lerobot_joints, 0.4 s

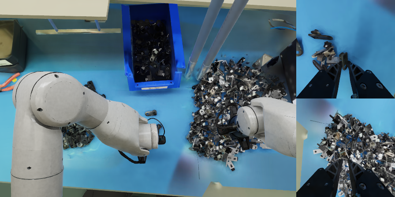R joints -123 57 85 -120 45 5 28, 306 -303 105, 0 0 -100, 97 26 0, 16. L joints 158 89 -127 -116 -116 32 15, 248 23 16, 0 0 -100, -99 -13 0, 13. Camera 149 -11 974, 29 2 -96, 7 -100 0
{"right_j1.pos": -123.3, "right_j2.pos": 57.0, "right_j3.pos": 84.9, "right_j4.pos": -120.4, "right_j5.pos": 44.9, "right_j6.pos": 4.9, "right_j7.pos": 28.2, "right_grip.pos": 19, "left_j1.pos": 158.2, "left_j2.pos": 89.4, "left_j3.pos": -126.6, "left_j4.pos": -115.8, "left_j5.pos": -116.2, "left_j6.pos": 31.8, "left_j7.pos": 15.3, "left_grip.pos": 16}

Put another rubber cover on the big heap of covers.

{"right_j1.pos": -123.3, "right_j2.pos": 57.0, "right_j3.pos": 84.9, "right_j4.pos": -120.4, "right_j5.pos": 44.9, "right_j6.pos": 4.9, "right_j7.pos": 28.2, "right_grip.pos": 21, "left_j1.pos": 156.9, "left_j2.pos": 89.1, "left_j3.pos": -126.8, "left_j4.pos": -116.4, "left_j5.pos": -116.2, "left_j6.pos": 32.1, "left_j7.pos": 15.1, "left_grip.pos": 6}
